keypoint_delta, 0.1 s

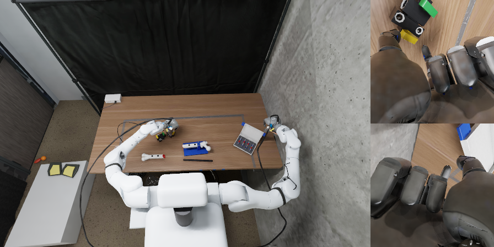R 569 1213 740, 12 99 9, -25 12 -96, 16, tips -58 -151 230, -56 -174 230, -30 -144 134, -9 -147 131, 10 -154 122. L -113 1328 783, -20 97 15, 57 0 82, 44, tips -65 141 225, -64 196 226, -30 153 127, -9 155 123, 10 161 115. Camera 1392, -1 84 54, 100 1 0

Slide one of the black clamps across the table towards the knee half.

R466495490506498506517498513 L500517500502500503498500495t500500500i500500500
